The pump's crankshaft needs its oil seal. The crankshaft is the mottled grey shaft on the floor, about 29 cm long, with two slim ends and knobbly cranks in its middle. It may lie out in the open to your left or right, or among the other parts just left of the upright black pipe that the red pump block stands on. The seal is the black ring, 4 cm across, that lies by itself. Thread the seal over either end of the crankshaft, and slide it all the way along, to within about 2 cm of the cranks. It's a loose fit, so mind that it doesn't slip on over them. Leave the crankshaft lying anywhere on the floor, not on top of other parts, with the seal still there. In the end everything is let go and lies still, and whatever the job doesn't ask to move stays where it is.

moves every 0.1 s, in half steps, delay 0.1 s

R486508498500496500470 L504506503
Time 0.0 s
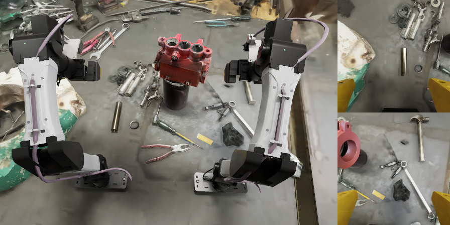C559 R560635364502586551600499497094 L423639369501589546600500499094

R473518493500492500470 L509512509498502500500
R444534487500484500485 L521530524498506500466
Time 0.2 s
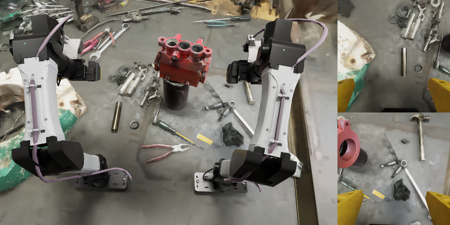C559 R558638364501587549600500499065 L424639369501589546600500498094

R421538480504480499500 L529544537496506499466
R402548472504476499500 L538562546492508499484
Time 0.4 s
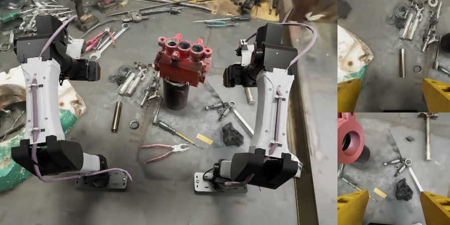C559 R552642363497588548600500507065 L426642372503589546600499495061

R397556469502476500500 L541570549492506499500
R399560470500478500500 L545574553492508499500
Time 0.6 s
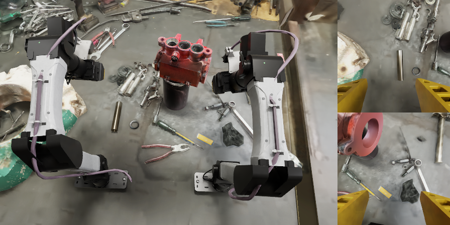C559 R542647361492587548599499517065 L430647377505590544600499491061

R404558472500480500500 L547578552492508499500
R402560474502480500500 L547576552492508499500
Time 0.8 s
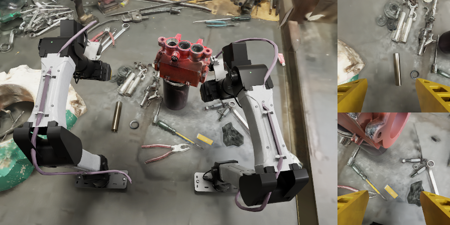C559 R530655358487588546596499529065 L436655383507590542599498487061

R400562472502480500500 L545576549490506499500
R398564475500480500500 L549574550490508499500
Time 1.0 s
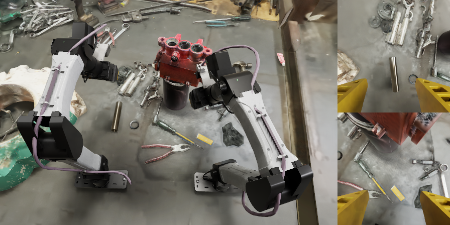C559 R523659356484588545593499536065 L439660386509591540599497484061

R398566479500482500500 L553576552490510501500
R401566486500486500500 L556574547490510501500
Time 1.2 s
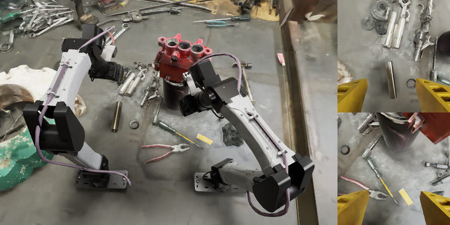C559 R513664354480588544590499544065 L444665391510592538598497481061

R404570492498488498500 L556572541490510501500
R403572496498490498500 L560570543492510501500
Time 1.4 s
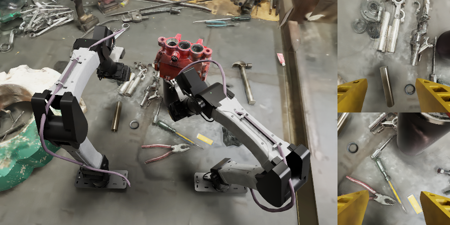C559 R504671353477588542587499550065 L449672394512593534597496477061

R399574497498488498500 L564568546492512501500
R397576495498488498500 L565564548492512501500
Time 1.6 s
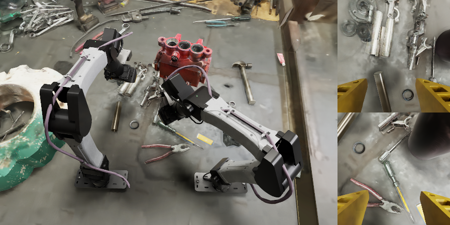C559 R495677353475588540584499554065 L454679397512595530596496474061

R397578495498486498500 L563552552496512499500
R399574495498486498500 L563546554500512498500
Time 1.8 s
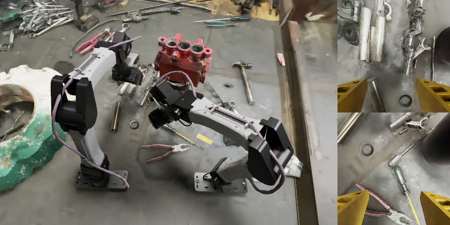C559 R485683353473588538581499559065 L459685400513596526595495470061

R402572494498486498500 L567548552500512498500
R408570504498488498500 L564552542498512498500
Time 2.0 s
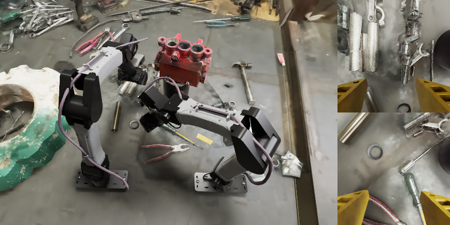C559 R477691352472589535577499563065 L464690404513596524594495467061

R406562518500490502500 L557552533498512498500
R416548535502494504500 L548546526498510496500
